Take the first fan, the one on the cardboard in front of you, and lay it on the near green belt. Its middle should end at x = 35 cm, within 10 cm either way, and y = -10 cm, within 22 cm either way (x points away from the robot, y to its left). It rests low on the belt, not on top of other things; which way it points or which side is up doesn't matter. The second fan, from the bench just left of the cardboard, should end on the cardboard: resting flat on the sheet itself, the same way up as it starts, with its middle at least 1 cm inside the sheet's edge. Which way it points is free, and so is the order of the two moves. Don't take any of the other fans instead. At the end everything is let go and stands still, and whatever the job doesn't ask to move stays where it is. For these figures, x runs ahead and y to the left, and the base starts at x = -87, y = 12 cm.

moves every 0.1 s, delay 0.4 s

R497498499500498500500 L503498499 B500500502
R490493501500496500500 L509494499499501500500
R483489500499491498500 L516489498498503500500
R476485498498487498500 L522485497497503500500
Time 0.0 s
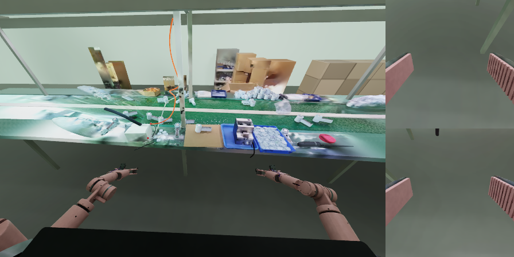C536 R612682379500567574600503498080e613628252 L388685386500568573600503498081e383628260 E500536

R470479498498485498500 L530482495497503500500
R465476497498483497500 L536478495497504499500
R462475497498483497500 L537477494496504499500
R461475496497483497500 L537476494496504500500
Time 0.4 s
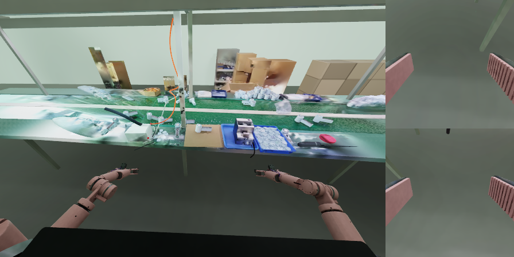C536 R607680378492570571600501510080e617627254 L393682384500571570600503496081e384628261 E500536

R460474496497482497500 L539474494497504500500
R462474497498483497500 L538475494497504500500
R462474496498483497500 L538476494496504499500
R460473497498483497500 L538475494496504499500
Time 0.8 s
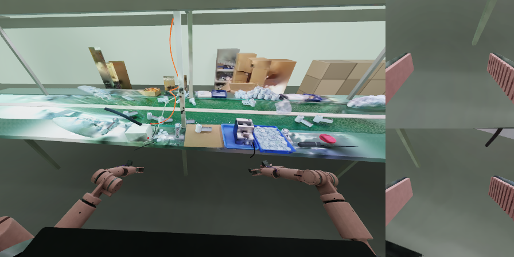C536 R591671375478575563594498535080e623625262 L407674380503575565600503491081e391628265 E500536

R460473497498483497500 L539474494497504499500
R460473496498483498500 L539474494497504500500
R460473496498482498500 L537475493496504500500
R460473496498483497500 L537475494497505499500
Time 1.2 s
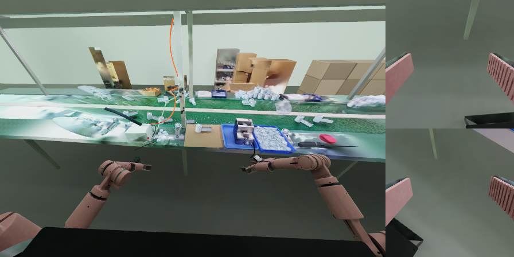C536 R575661373467579552581496558080e625620275 L422664376506580560599503486081e401627271 E500536

R459472496498483497500 L538475494497505499500e515489524
R459472495498482498500 L539475493496504500500e514487527
R461474494497483498500 L537475493497504500500
R461474495497483498500 L536475494497504500500
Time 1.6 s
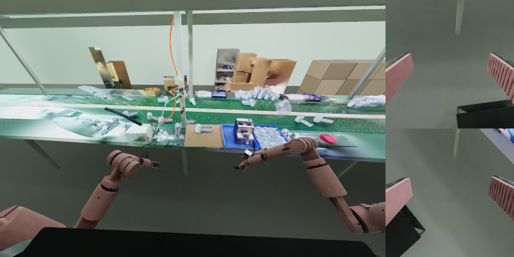C536 R559652371460583538564496577080e621613290 L437654372509583555598502481081e411623279 E500536

R466477496498484498500 L530479495497504500500
R472481497498485498500 L526481496497504499500e505486522
R480486498499490499500 L517488497498502500500e496490521
R487490499499494500500 L510491500500502500500
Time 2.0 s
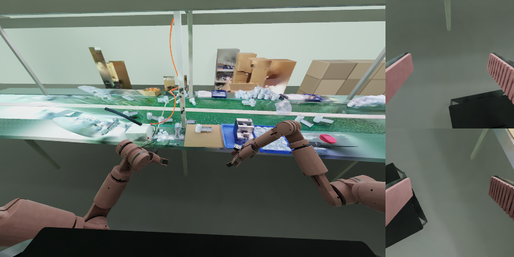C536 R542641368456587520539498592080e611603305 L453644368511587548597501475081e419617289 E500536

R492494499500497500500 L505495500
R495495500 L503497500
R496497500 L502498500
R497497500 L502499500
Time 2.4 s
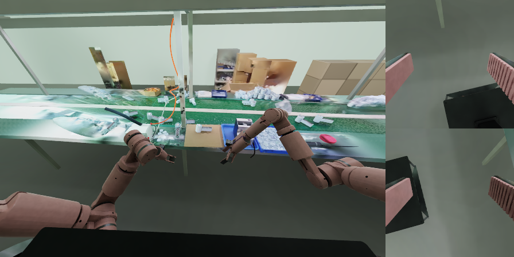C535 R536637368456589512527500596080e605596312 L459640366512588545596500473081e422613294 E500536

R497497500 L502499500
R497497500 L501498499
R498498500
hold
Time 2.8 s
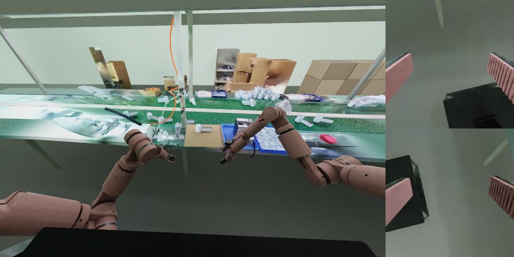C535 R535637367456589512526500596080e604595312 L460640366513588545596500473081e422613295 E500536

hold
B504498501
B509496503
B513494505
B517492506
B518492506
B518491507
B518491507
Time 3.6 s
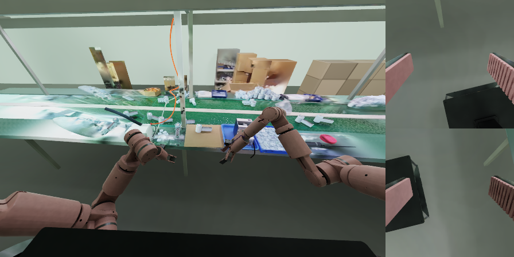C536 R535637367456589512526500596080e604595313 L460640366513588545596500473081e423613295 E500536

B517491507
B517491506
B517491506
B518492507
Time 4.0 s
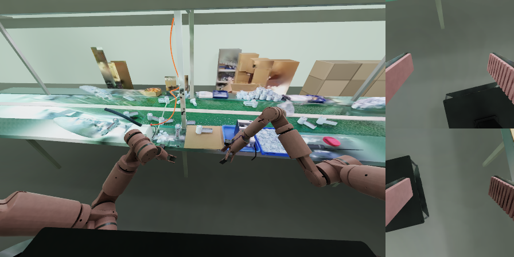C536 R535637367456589512526500596080e604595312 L460640366513588545596500473081e422613295 E500536

B518492507
B518492507
B518491507
B517491506
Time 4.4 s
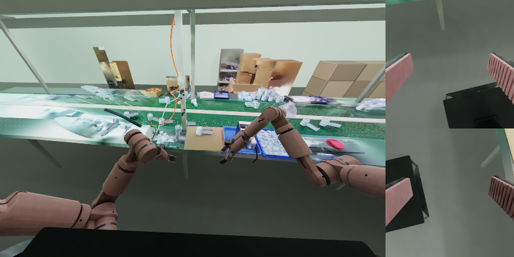C536 R535637367456589512526500596080e604595312 L460640366513588545596500473081e422613295 E500536

B517491506
B517491506
B518491507
B518491507
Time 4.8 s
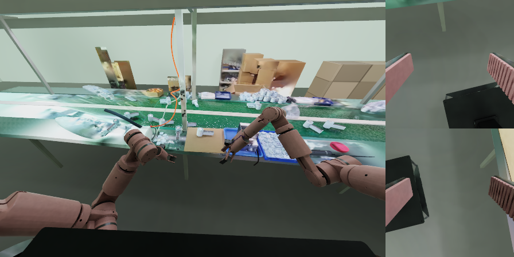C536 R535637367456589512526500596080e604595312 L460639366513588545596500473081e422613295 E500536

B518491507
B518491507
B518492507
B517492506
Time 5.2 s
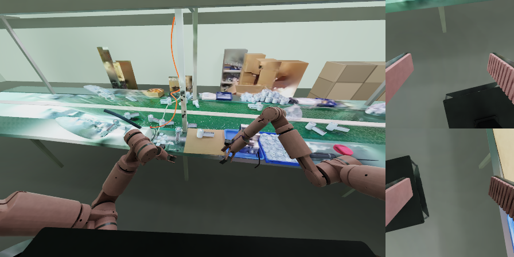C536 R535637367456589512526500596080e604595312 L460639366513588545596500473081e422613295 E500536

B517492507
B517491507
B517491506
B518491507
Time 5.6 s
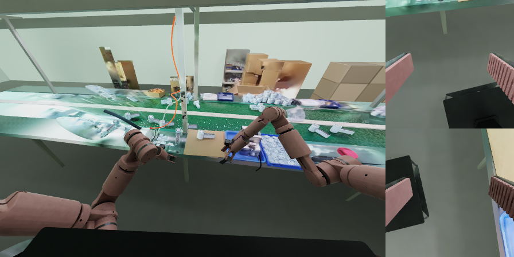C536 R535637367456589512526500596080e604595312 L460639366513588545596500473081e423613295 E500536

B518491507
B518491506
B518491506
B518491506
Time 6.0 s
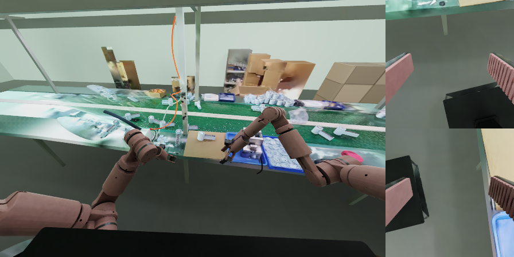C536 R535637367456589512526500596080e604595312 L460639366513588545596500473081e422613295 E500536

B517491507
B517491507
B517492507
B517492507
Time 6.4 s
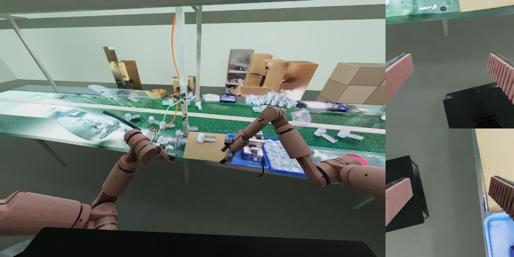C536 R535637367456589512526500596080e604595312 L460639366513588545596500473081e422613295 E500536

B518492507
B518491507
B518491506
B518491506
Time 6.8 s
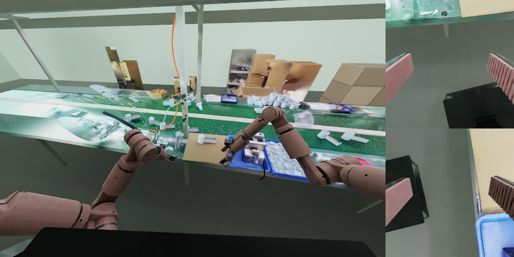C536 R535637367456589512526500596080e604595312 L460639366513588545596500473081e423613295 E500536

B517491507
B517491507
B517491507
B518491507
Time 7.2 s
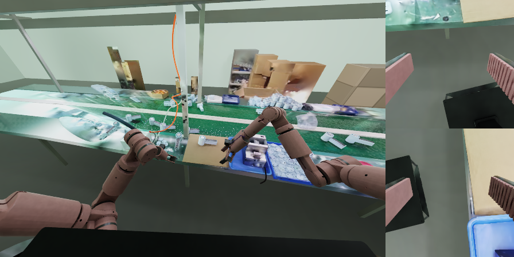C536 R535637367456589512526500596080e604595312 L460639366513588545596500473081e422613295 E500536

B518491507
B518491506
B518491506
B517491506
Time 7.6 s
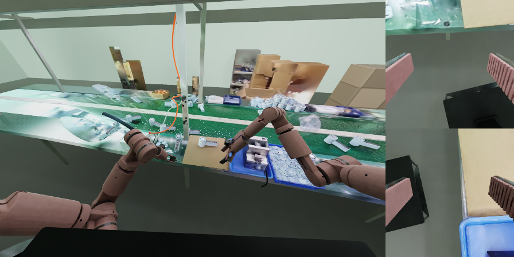C536 R535637367456589512526500596080e604595312 L460639366513588545596500473081e422613295 E500536

B517491507
B517492507
B517492507
B518492507
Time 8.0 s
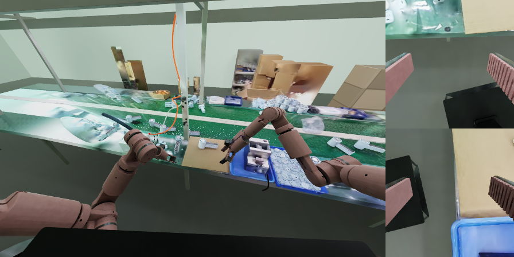C536 R535637367456589512526500596080e604595312 L460639366513588545596500473081e422613295 E500536

B518491507
B518491506
B517491506
B517491506
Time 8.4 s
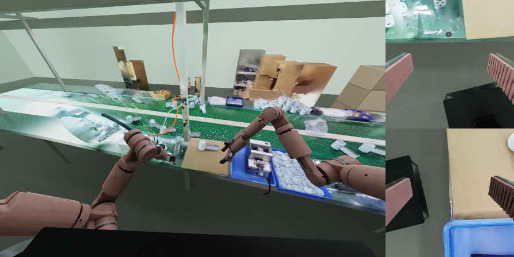C536 R535637367456589512526500596080e604595312 L460639366513588545596500473081e423613295 E500536

B517491507
B517491507
B518491507
B518491507
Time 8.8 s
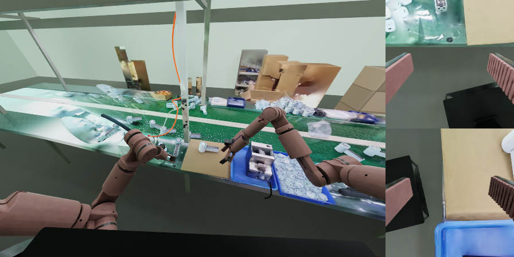C536 R535637367456589512526500596080e604595312 L460639366513588545596500473081e422613295 E500536

B518491506
B517491506
B517491507
B517491507
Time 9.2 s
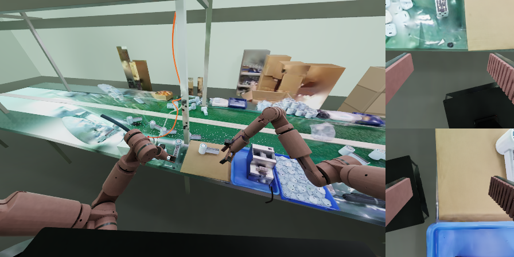C536 R535637367456589512526500596080e604595312 L460639366513588545596500473081e423613295 E500536

B517491507
B518491507
B518491506
B518492507
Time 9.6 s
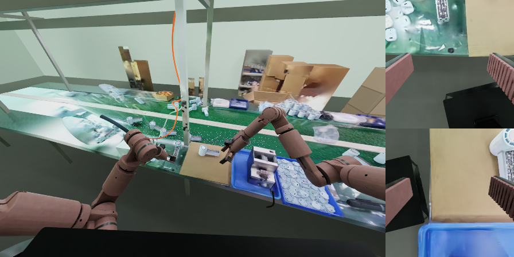C536 R535637367456589512526500596080e604595312 L460639366513588545596500473081e423613295 E500536

B518492507
B517491507
B517491507
B517491506
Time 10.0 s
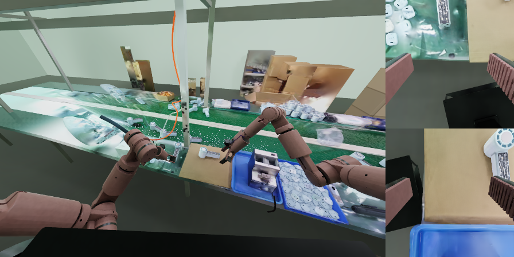C536 R535637367456589512526500596080e604595312 L460639366513588545596500473081e422613295 E500536

B517491506
B517491506
B517491507
B518491507
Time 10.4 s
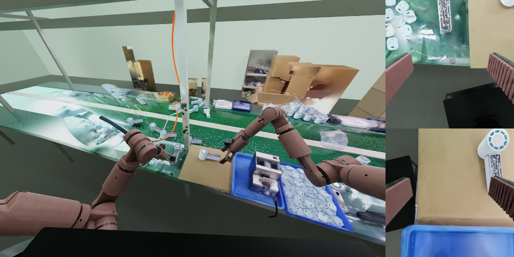C536 R535637367456589512526500596080e604595312 L460639366513588545596500473081e422613295 E500536

B518491507
B518491507
B518491507
B517491506
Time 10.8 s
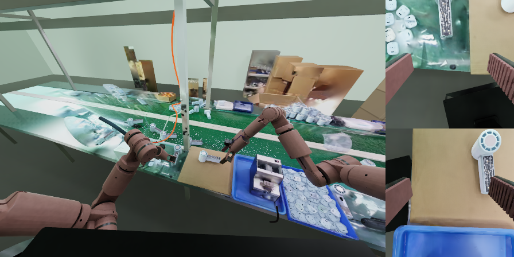C536 R535637367456589512526500596080e604595312 L460639366513588545596500473081e422613295 E500536

B517491506
B517491507
B517491507
B517491507
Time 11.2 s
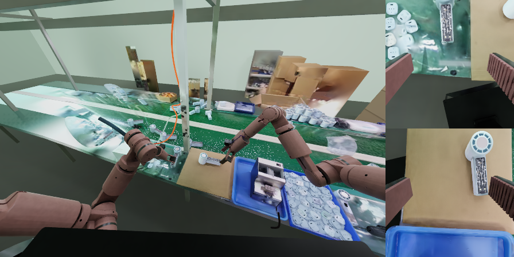C536 R535637367456589512526500596080e604595312 L460639366513588545596500473081e422613295 E500536

B517492507
B518492506
B518491506
B518491507
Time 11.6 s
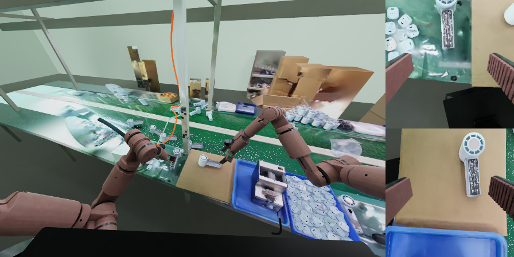C536 R535637367456589512526500596080e604595312 L460639366513588545596500473081e422613295 E500536

B517491507
B517491507
B517491507
B517491506
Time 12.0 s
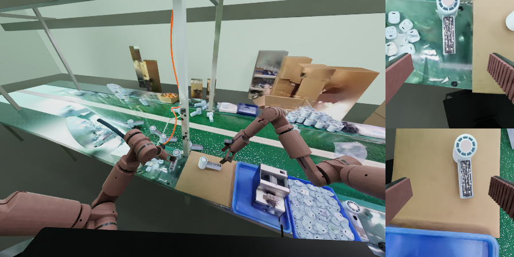C536 R535637367456589512526500596080e604595312 L460639366513588545596500473081e422613295 E500536

B518491506
B518491507
B518491507
B517491507
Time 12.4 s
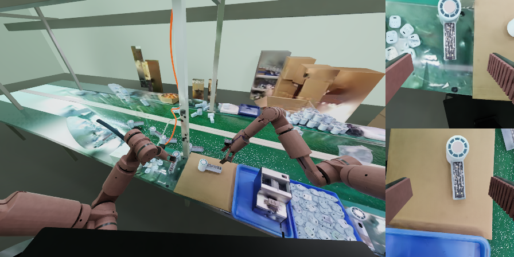C536 R535637367456589512526500596080e604595312 L460639366513588545596500473081e422613295 E500536

B517491507
B517491506
B517491506
B517491507
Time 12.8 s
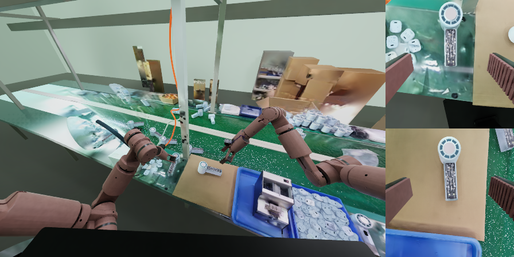C536 R535637367456589512526500596080e604595312 L460639366513588545596500473081e422613295 E500536

B517491507
B517491507
B513493505
B509495503
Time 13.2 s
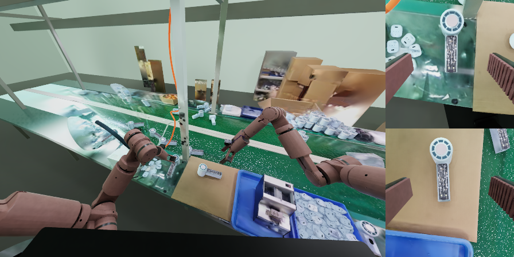C536 R535637367456589512526500596080e604595312 L460639366513588545596500473081e422613295 E500536

B504497501
hold
hold
hold
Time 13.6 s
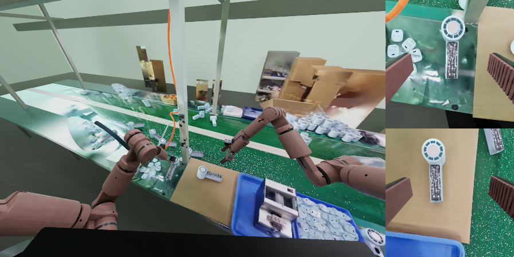C536 R535637367456589512526500596080e604595312 L460639366513588545596500473081e422613295 E500536

R496504498 L501505502500500500495
R493509497 L502509504500500500495
R492511496 L501510505
R495507497 L500506503e488501508
R495507497500499500491 L500506502500501500494e486500509
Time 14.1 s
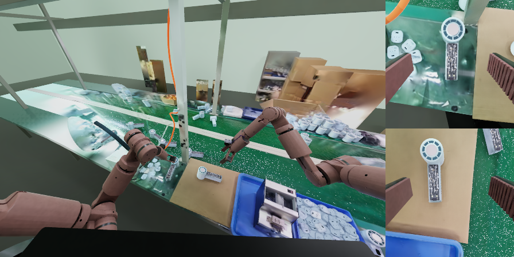C536 R534637367455589512526500597080e604595312 L461640367513588545596500472080e422613295 E500536

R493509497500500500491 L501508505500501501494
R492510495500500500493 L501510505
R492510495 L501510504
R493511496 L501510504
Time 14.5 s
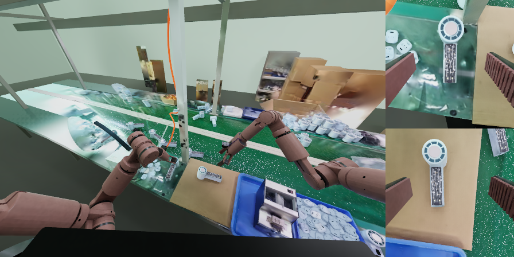C535 R531640366455588512525500597078e602597311 L461643368514588545596500472075e419614296 E500536

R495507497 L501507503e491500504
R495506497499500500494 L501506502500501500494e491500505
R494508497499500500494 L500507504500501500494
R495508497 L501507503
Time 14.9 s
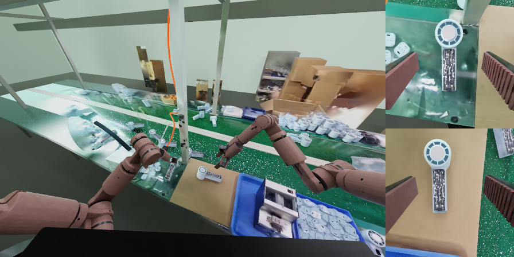C535 R528645365455588512525499597072e601599309 L462647370513588545596500471072e417614297 E500536

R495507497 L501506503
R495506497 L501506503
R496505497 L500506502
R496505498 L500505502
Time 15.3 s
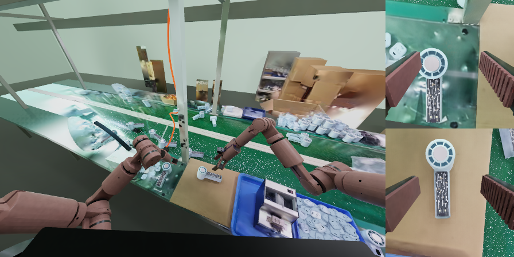C535 R525648363455589511525500597067e599601308 L463650372514588545596500471066e415615297 E500536

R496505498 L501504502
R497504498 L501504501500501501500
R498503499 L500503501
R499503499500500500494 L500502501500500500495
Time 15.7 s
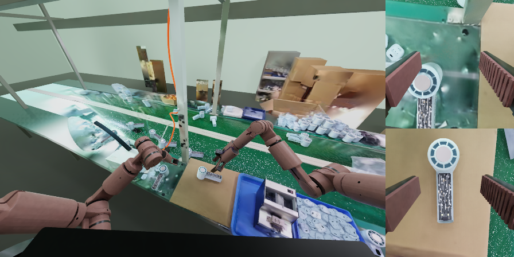C535 R524650363455589511525500597067e598602307 L463652373514588545596500470066e414615297 E500536

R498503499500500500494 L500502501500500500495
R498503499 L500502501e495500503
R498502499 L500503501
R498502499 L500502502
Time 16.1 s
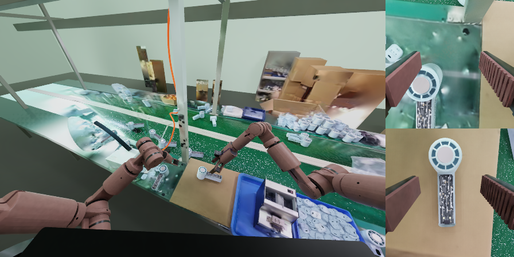C535 R523652362455589511525500597064e597602306 L464654373514588545595500470064e414615298 E500536

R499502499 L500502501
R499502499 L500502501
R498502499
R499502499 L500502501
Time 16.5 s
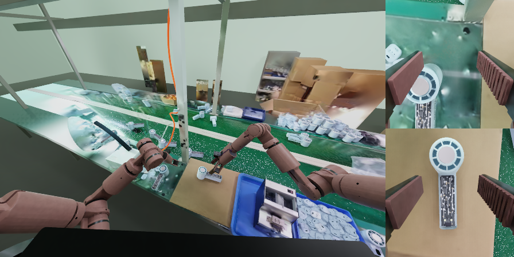C535 R522653362455589511525500597062e597603306 L464655373514589544595501470062e413615298 E500536

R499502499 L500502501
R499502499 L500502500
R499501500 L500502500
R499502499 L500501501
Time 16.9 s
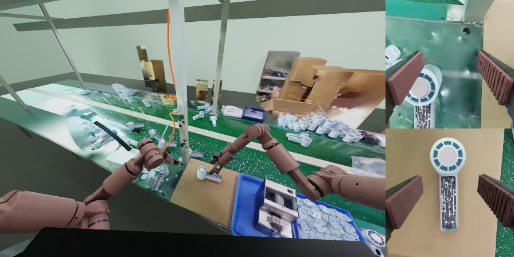C535 R521654361455589511525500597062e597603305 L464656374514589544595501469062e413615298 E500536

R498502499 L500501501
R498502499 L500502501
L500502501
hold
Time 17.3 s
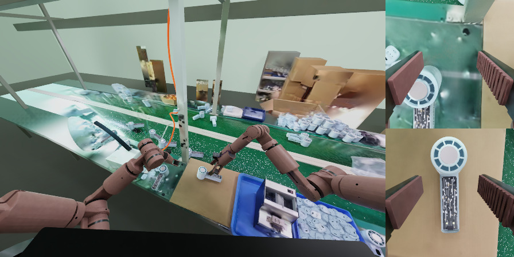C535 R521655361455589511525501597062e596603305 L464656374514589544595501469062e413615298 E500536

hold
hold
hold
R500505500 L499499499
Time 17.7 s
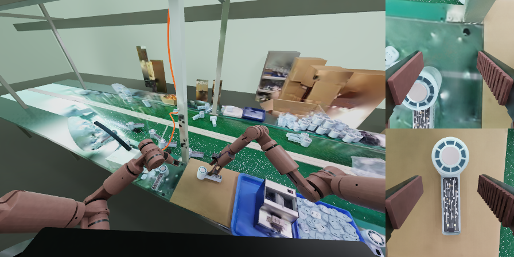C535 R520655361455589511525500597062e596604305 L464657374514589544595501469062e413615298 E500536

R500509500 L498497497499501500500
R500512500501501500500 L497496496
R500514500 L495496496498500500500
R501514499 L495497495498500501500
R501511499 L497497496
R500511499 L495498495498501500500
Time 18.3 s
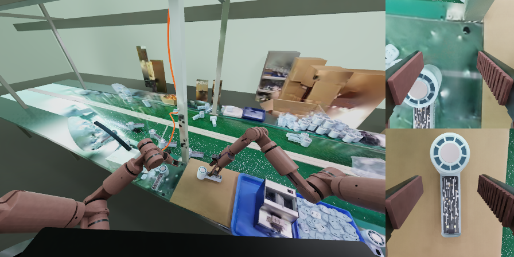C535 R520659361455589512526500597062e596605304 L463656373514589544595500469062e412615298 E500536

R500513500 L493498492
R500514500 L492497492498500501500
R500509500 L495499495
R500506499 L494499495499501500500
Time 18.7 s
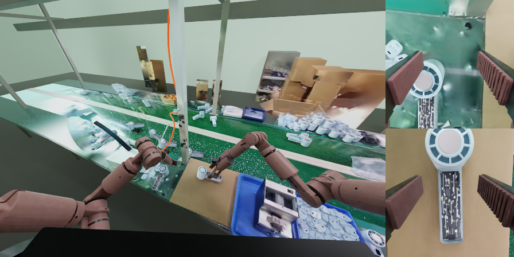C535 R520664361455588513526499596062e596607302 L461656371513590540595500469062e412615298 E500536

R500506500 L491500491498501500500
R500507500 L491501491
R500503500 L492501491498501501500
L491501490497501501500
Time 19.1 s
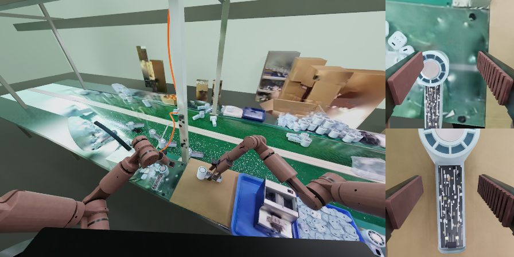C535 R520668361455588513526500596062e596608300 L458654369513591539595500468062e411615298 E500536

R500500500 L492500491
L491502491498500501500
L491504490
L492503491498501500500
